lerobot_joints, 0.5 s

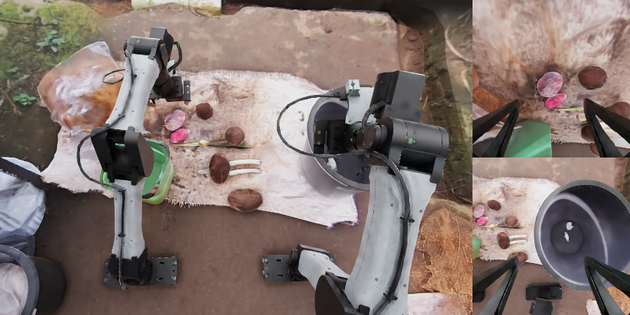R joints -13 76 98 -85 -5 -11, 268 -266 315, 46 -2 -89, -2 -100 1, 98. L joints -8 144 143 -86 0 -11, 490 152 103, 7 -1 -100, 6 -100 1, 98. Camera 22 -28 850, 35 -3 -94, -2 -100 2
{"right_j1.pos": -13.1, "right_j2.pos": 76.0, "right_j3.pos": 97.6, "right_j4.pos": -84.6, "right_j5.pos": -5.3, "right_j6.pos": -10.9, "right_grip.pos": 100, "left_j1.pos": -8.0, "left_j2.pos": 143.6, "left_j3.pos": 143.4, "left_j4.pos": -85.8, "left_j5.pos": -0.1, "left_j6.pos": -11.5, "left_grip.pos": 100}

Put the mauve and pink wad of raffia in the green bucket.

{"right_j1.pos": -13.1, "right_j2.pos": 76.0, "right_j3.pos": 97.6, "right_j4.pos": -84.6, "right_j5.pos": -5.3, "right_j6.pos": -10.9, "right_grip.pos": 100, "left_j1.pos": -8.2, "left_j2.pos": 144.6, "left_j3.pos": 144.3, "left_j4.pos": -88.4, "left_j5.pos": 0.0, "left_j6.pos": -12.3, "left_grip.pos": 100}
